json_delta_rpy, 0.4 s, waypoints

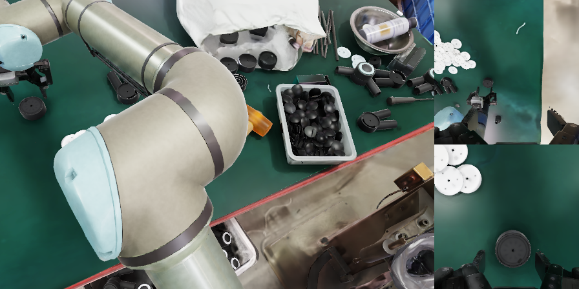R 677 201 68, 0 1 -100, -2 100 1, 66. L 372 322 447, 51 0 -86, -2 100 -1, 87. Camera 82 7 781, 44 -26 -86, -28 -95 14

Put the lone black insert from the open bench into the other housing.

{"right": {"position": {"x": -0.3, "y": 6.1, "z": -20.8}, "rotation": {"roll": -0.2, "pitch": 0.1, "yaw": 0.0}}}
